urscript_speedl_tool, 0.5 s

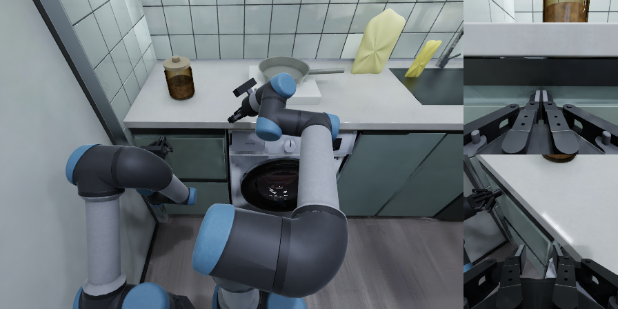R 0 566 734, -51 73 45, 66 -1 75, 35. L -348 756 814, 3 4 100, 100 0 -3, 1. Camera 1496, -2 73 68, 100 2 0

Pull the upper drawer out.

speedl(in_tool([0.000, 0.000, 0.000, 0.00, 0.00, 0.00]), a=5) # right
rq_move(150) # right
speedl(in_tool([0.001, -0.001, 0.007, 0.00, 0.00, 0.00]), a=5) # left
rq_move(255) # left
